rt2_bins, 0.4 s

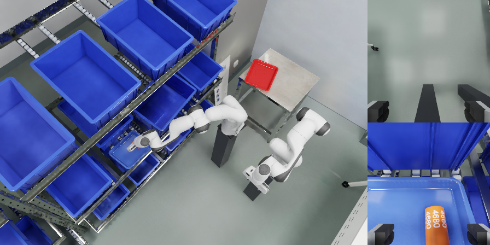R 724 -655 111, 6 -57 -82, -99 -11 1, 76. L 337 247 314, 2 0 -100, 0 -100 0, 78. Camera 1040 332 2126, -32 -37 -87, -75 66 -1

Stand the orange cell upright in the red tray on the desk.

0 126 147 129 141 129 129 0 128 128 128 128 128 128 1
